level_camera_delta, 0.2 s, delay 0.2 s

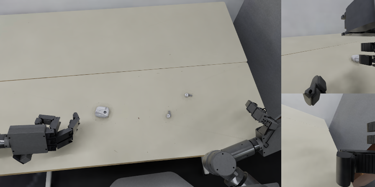R 441 765 358, -10 35 93, -95 -31 2, 124, tips -60 -28 152, -103 -170 146, -79 -190 142, -6 -90 64. L -310 789 313, -10 62 78, 93 -21 29, 98, tips -60 61 142, -81 169 130, -60 197 128, -11 105 32. Camera 887, 0 88 48, 100 0 0

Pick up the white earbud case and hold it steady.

R500500500 L522501512495499496492t500504498i502496500m502496501r500500500
